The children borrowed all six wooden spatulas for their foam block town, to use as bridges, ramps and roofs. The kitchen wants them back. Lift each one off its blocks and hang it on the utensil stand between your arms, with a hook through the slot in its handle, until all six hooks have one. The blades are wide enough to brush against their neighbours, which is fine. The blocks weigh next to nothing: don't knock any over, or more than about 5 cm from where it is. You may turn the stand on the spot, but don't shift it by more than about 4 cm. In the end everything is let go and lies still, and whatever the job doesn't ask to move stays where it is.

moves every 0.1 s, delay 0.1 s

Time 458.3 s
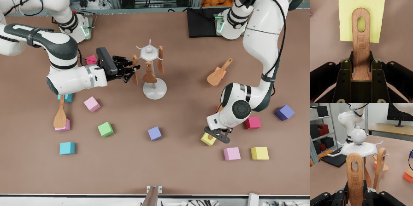C572 R473686355578541547551501414027e322647390 L573760296499600499415500553027e599633397

R511503502 L499501499500500500473
R512505502 L499501499500500500473
R512506501
R512508500
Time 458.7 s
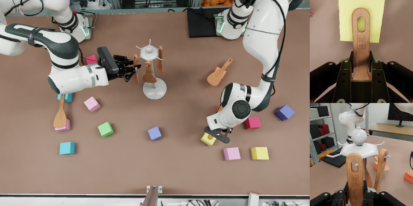C572 R474686356578541547551501414027e322647390 L573760296499600499415500553027e599633397

R510507499
R509506498
R508504498
R507504497
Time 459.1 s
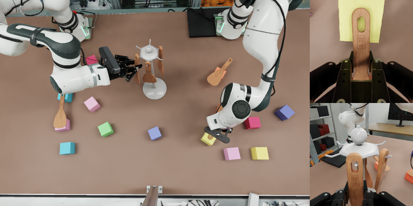C572 R475687356578541547551501414027e323647390 L573760296499600499415500553027e599633397

R507504497
R507504497
R506503498
R505502498
R503501499
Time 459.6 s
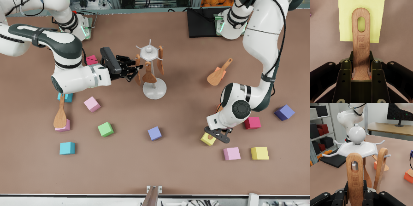C572 R477688356579541546550501414027e324647390 L573760296499600499415500553027e599633397

R500500498
hold
R499499499
R499499499
R499499499
R499499499
R499499499
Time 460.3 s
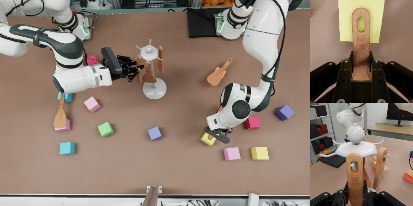C572 R477688356579541546550501413027e324647389 L573760296499600499415500553027e599633397

R499499499
R499499499
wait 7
R500499501500499499522 L500494500
R500499501500499499522 L500489500
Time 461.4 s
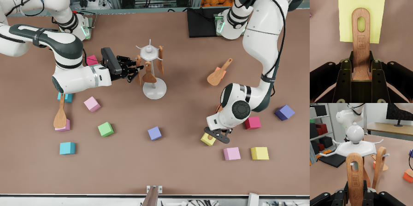C572 R477688356579541546550501413027e324647389 L573760296499600499415500553027e599633396

R500499501500499499522 L498482502497504502490
R500499501500499500514 L496476504495507503490
R494498499 L494471508493511505490
R488498497 L493468512491515507490
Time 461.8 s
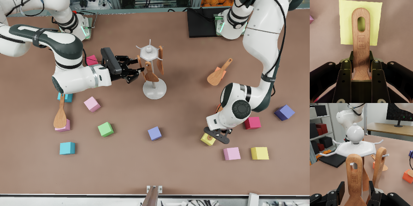C572 R477688355579541546550500413049e323648390 L571757294498600497417500556027e599631398

R477502495499497503500 L493467518489518509490
R468507494497495506500 L492466523488519511490
R461511494493492511500 L489464527488520513490
R458514494490490515500 L486463531489520514490
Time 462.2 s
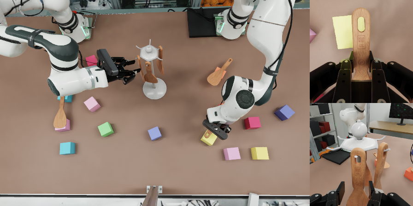C572 R469689354575544549554500416049e322647390 L566749295488598487428501569027e603625402

R456517494487488518500 L484461533489519514490
R454520494485487521500 L483460534489519514490
R466516495487491517500 L489469528491514510490
R464517494487491517500 L490470528492513509490
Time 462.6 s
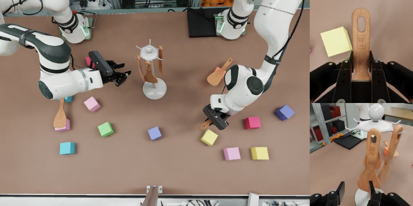C572 R457693353562558552564499423049e321644392 L559740301472594482442498582027e609618408

R460521493486491517500 L489471527492512509490
R459522493487492516500 L488472525493511509490
R455522492487492515512 L488471526493511509490
R452523492486491515512 L488470527493512509490
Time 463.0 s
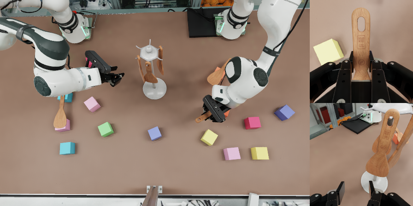C572 R449697352552569550570499429049e322639394 L553734306462591482451497587027e612614413

R450523493486491515511 L488470528493512509490
R449524494486491515500 L488471530493512508490
R448525496486491515500 L488471531494512508490
R447527498486491515500 L487471532495512508490
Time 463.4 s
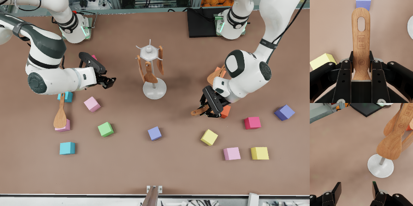C572 R435704348539581545577498437061e321635398 L545725311449584482464498593027e614611417

R458521501489493512500 L494478526496509506490
R457521501489493511500 L494478526496508506490
R455521501488493511500 L492478526496509507490
R451523500486492512500e498469531 L488476529496510508490
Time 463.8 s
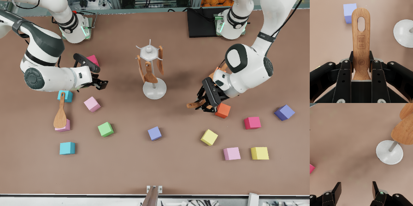C572 R424710346529588539582498443061e318631402 L539719316441579486474498597027e615608421

R460518502488494510500e500471528 L493480525497508506490
R459519501488493510500 L493479525497508506490
R457521500487493510500 L492478525496509507490
R453524498485492511500 L488476527496510508490
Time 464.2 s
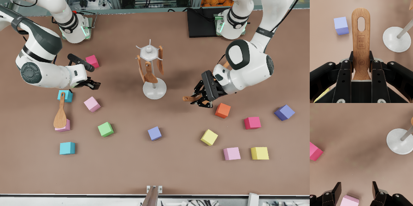C572 R413714345520593531586499449061e315628408 L533713322434574491484497599027e615607424

R461520500488494509500 L493480522496507507490
R460520501488494509500 L492480522497507507490
R458521500487493509500 L490479522497508508490
R453524498485491509500 L487478524497510509490
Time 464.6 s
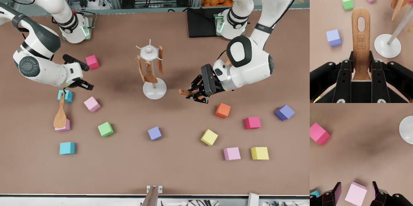C572 R402720344513597522589498455061e312626413 L528707327428569498494497600027e614606426

R461520501488493508500 L491481518497507508490
R460521502487493508500 L490479517497507508490
R458522501486492509500 L488478517497508510490
R454524499485491509500 L485475519497510511490
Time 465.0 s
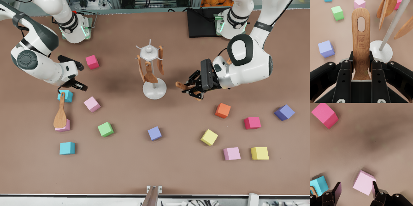C572 R392725342507599510593497462061e307624420 L523703333423563505504497600027e614605427

R450526501484490509500 L484474520498511512490
R449527501483490509500 L482474519499511513490
R453525503484491509500 L483477516499510513490
R454525504484490508500 L482478515500511514490
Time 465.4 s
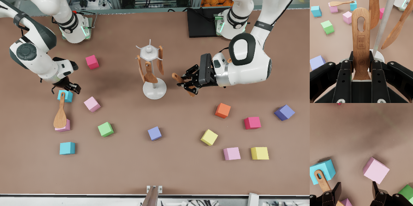C572 R378731339502600493596496472061e303623428 L517696340419556516518497598027e614605427

R454526503482489508500 L480479514501512516490
R462522504486490507500 L482484509501510515490
R462524506485490507500 L482484507502511516490
R463524505484489507500 L481485507503512517490
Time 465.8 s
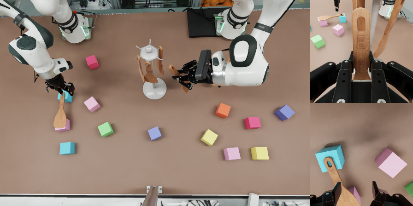C572 R368736338499597476598496483061e300621436 L512691345416547528530497595027e616607424

R470520505487492506500 L485488504502510515490
R471521507487493505500 L486490504502510514490
R474519506487493504500 L487492504502511513490
R478517506488494503500 L489493505502511511490
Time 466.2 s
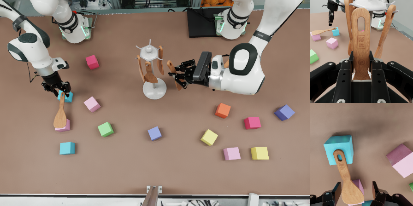C572 R360741336500591458600498495061e299621440 L508687348415534539541497591027e618611416

R480517508490494502500e509491504 L489495504502510510490
R482515509492495502500e504495504 L489497503501509509490
R485513509493496501500 L489498503501508508490
R488511509495498501500 L490499502500506507490
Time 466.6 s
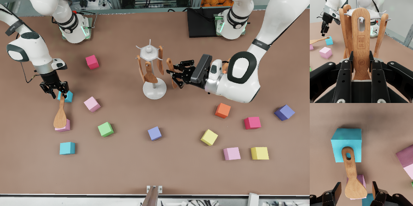C572 R355744335501585448600500502061e298622441 L506685349416526548549497587027e620616410

R492511509497499499500 L491499502499504506490
R495512508 L491500503499503505490
R496513508500499498500 L492500504498503504490
R497513507500499497500 L492500504498503504490
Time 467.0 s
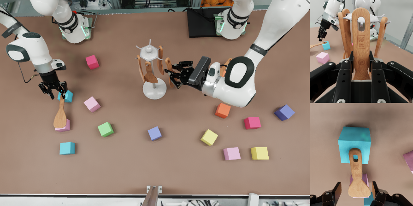C572 R353746335501583444600502504061e296623442 L504685350417522551552497586027e620619407

R498511506 L493501503498503503490
R499508505 L495501502498502503490
R500505505 L496502501498501502490
R499504504 L497502500498501502490
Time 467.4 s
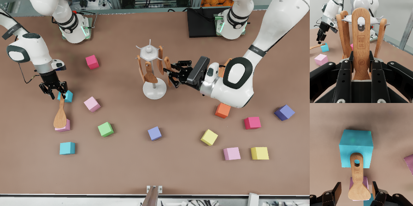C572 R353748335503583444600501506061e294626442 L503685351418521552553497585027e620619406

R498504504 L497502500498501502490
R498504504 L497502500498501502490
R498503504 L497502501
R499502503 L498501501
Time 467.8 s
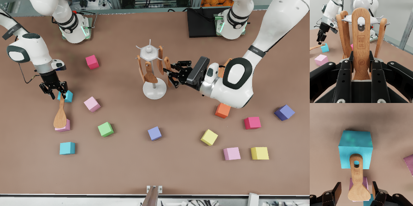C572 R353749336503583444600500505061e294626442 L503685351418521553554498584027e620620406

R499501502
hold
hold
hold
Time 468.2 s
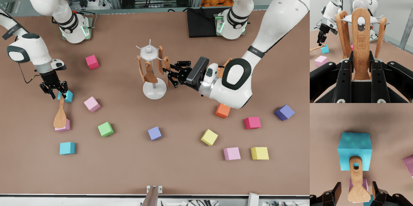C572 R353749336504583444600499505061e293626442 L503685351418521553554500584027e620620405

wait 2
R498503498 L499501500
R498507496 L498502501
R499514491 L496503501
R500518488500501501500 L495504502
R502518487 L495504501
R504517486 L495505501
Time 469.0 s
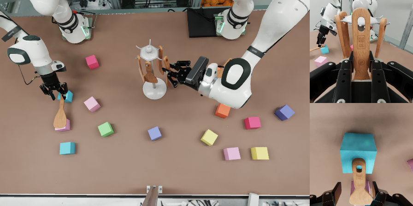C572 R351753335502583444600500505061e294627439 L502685351418520553554500584027e620620405

R505515488 L496505500
R505514489 L496505499
R505514491 L496505499
R506514493 L496505499
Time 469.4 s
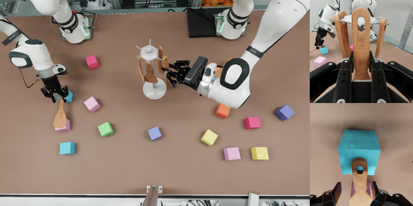C572 R351755332501583444600501505061e293629435 L501685352418520554555499584027e619620405

R506514493 L495505500499500499490
R507515493 L495506500
R507513494 L495505499
R507511495e489518493 L496504498
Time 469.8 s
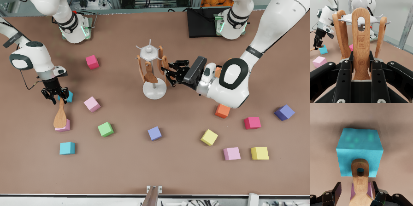C572 R351757330502583444600501504061e292631433 L501686353419521554555499583027e619620405

R507509497 L497503497
R506508498 L497503497
R506507499 L497503496
R505507500 L498503497
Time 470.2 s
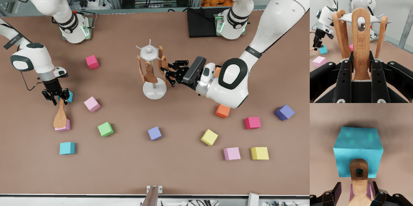C572 R351758330502583444600501504061e292633432 L500686352418521554555500583027e619621405

R505506500 L498502498
R505505500
R503503500
R501501500
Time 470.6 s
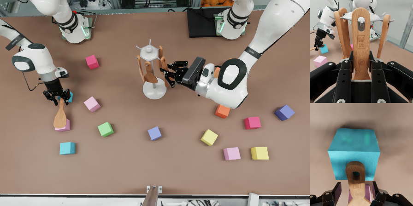C572 R353759330502583444600499503061e290635432 L500687352418521554555500584027e619621404

hold
R498499500
R498499500
R498499501
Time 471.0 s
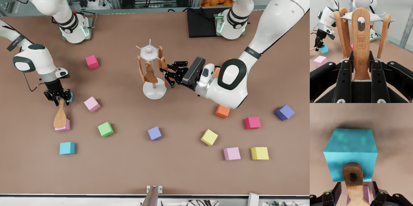C572 R353760329503583444600499504061e289636432 L500687352418521553555500584027e619621404

R498499501
R498499501
R498499501
R498499501
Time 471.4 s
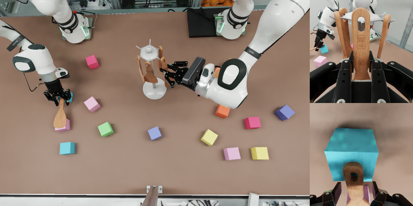C572 R352760329503583444600500504061e289636432 L500687352418521553555500584027e619621404

R499499501
R499499501
R499499501
R499499501
R499499501
R499499502
R499499501
R499499501
R499499502
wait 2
R501499502
R502500502
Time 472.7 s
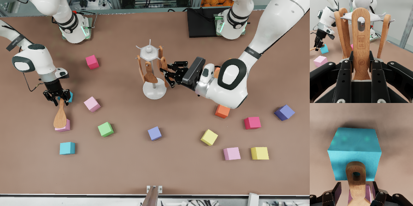C572 R352760329502583444600500504061e290636432 L500687352418521553555500584027e619621404

R502500502
R502500502
R502500502501500499460 L499500502
R502499501501500499460 L498500503
R501499501501500500460 L496501505
R500500500500500500460 L494501505
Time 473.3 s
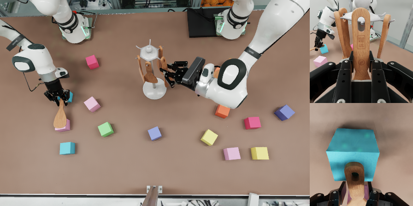C572 R353760330503583445600499504028e290635432 L499687352418521554555500584027e618621404

R500500500500500501473 L493502506
R500500500500500501474 L493503505500500500490
R500500500500500500474 L493505505
R500500500500500500474 L494506505
